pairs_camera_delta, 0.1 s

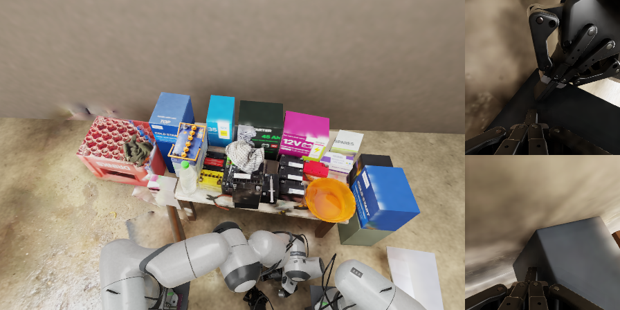R 104 642 1302, -10 -50 86, -93 -27 -26, 0. L 123 603 1304, -73 40 56, -64 -7 -77, 0. Camera 1490, -1 -55 -83

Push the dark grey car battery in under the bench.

R: position x=-25 y=-15 z=-9 rotation rx=+1.6 ry=-5.1 rz=+4.7 | L: position x=-27 y=-13 z=+8 rotation rx=-1.8 ry=-2.1 rz=+3.6
